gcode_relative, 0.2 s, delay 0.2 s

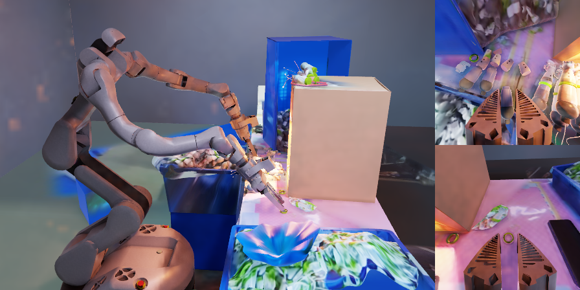R 745 -177 36, 66 0 -75, 0 -100 0, 46. L 621 401 33, 41 11 -91, 28 -96 1, 42. Camera 637 -1707 850, -10 93 -34, 99 10 0

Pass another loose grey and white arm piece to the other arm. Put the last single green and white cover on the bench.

T1 G91 G1 X2.8 Y0.7 Z-4.4 A0.0 B0.0 C0.0 S45.9
T2 G91 G1 X0.2 Y0.6 Z-2.0 A0.0 B0.0 C0.0 S42.2
